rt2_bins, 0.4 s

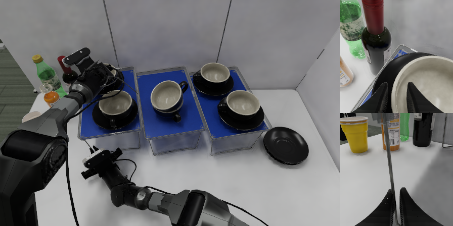R 369 283 38, 75 64 -17, 65 -76 0, 6. L 568 297 201, 62 45 -64, 64 -76 9, 21. Camera 1 8 732, 61 0 -79, 0 -100 0

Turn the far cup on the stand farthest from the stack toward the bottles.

0 129 127 128 128 128 128 255 128 128 128 128 128 128 255
